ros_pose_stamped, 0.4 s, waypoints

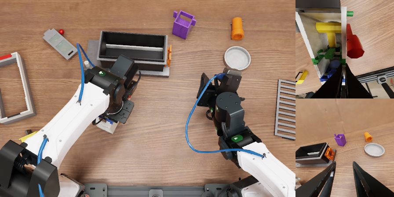R 341 -161 144, 92 9 -38, -1 -97 -25, 40. L 235 124 107, -2 0 -100, -41 -91 0, 6. Camera 28 35 895, 31 -1 -95, 0 -100 1
right_pose: {position: {x: 0.3413, y: -0.1611, z: 0.1443}, orientation: {x: -0.827, y: 0.074, z: -0.547, w: 0.105}}
right_gripper: {position: 0.0398}
left_pose: {position: {x: 0.2352, y: 0.1235, z: 0.1071}, orientation: {x: 0.977, y: -0.212, z: -0.009, w: 0.000}}
left_gripper: {position: 0.0060}

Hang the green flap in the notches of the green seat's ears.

right_pose: {position: {x: 0.3417, y: -0.1610, z: 0.1444}, orientation: {x: -0.828, y: 0.072, z: -0.546, w: 0.106}}
right_gripper: {position: 0.0394}
left_pose: {position: {x: 0.2232, y: 0.0627, z: 0.1082}, orientation: {x: 1.000, y: 0.014, z: -0.007, w: 0.001}}
left_gripper: {position: 0.0000}
